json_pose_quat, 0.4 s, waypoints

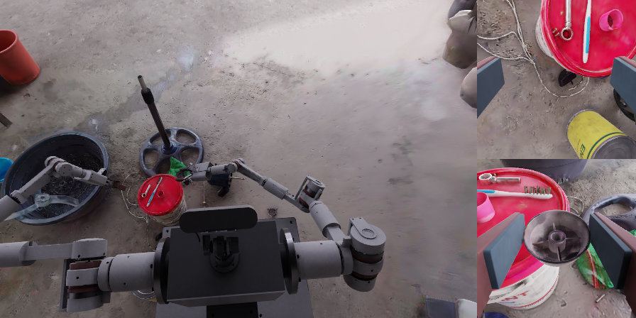R 520 241 298, 21 85 -49, 96 -26 -4, 51. L 421 498 396, 11 -32 -94, -31 -91 28, 77. Camera -132 -42 1502, 51 -1 -86, -6 -100 -2
{"right": {"position": [0.520, 0.241, 0.298], "rotation": [0.321, -0.692, -0.517, -0.389], "gripper": 0.051}, "left": {"position": [0.421, 0.498, 0.396], "rotation": [0.153, 0.974, -0.145, 0.079], "gripper": 0.077}}

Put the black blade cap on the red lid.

{"right": {"position": [0.497, 0.315, 0.338], "rotation": [0.315, -0.681, -0.529, -0.398], "gripper": 0.034}, "left": {"position": [0.421, 0.497, 0.396], "gripper": 0.078}}
